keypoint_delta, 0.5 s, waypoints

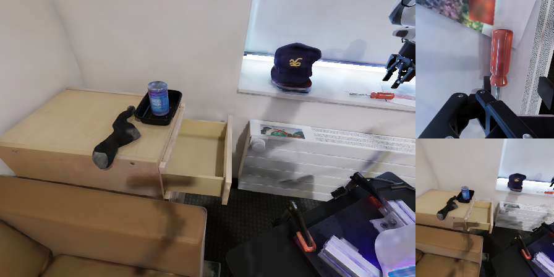R 789 354 791, 4 100 5, -7 5 -100, 60. Camera 480, 3 66 75, 100 -5 0

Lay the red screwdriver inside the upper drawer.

R505570510503496507501502507
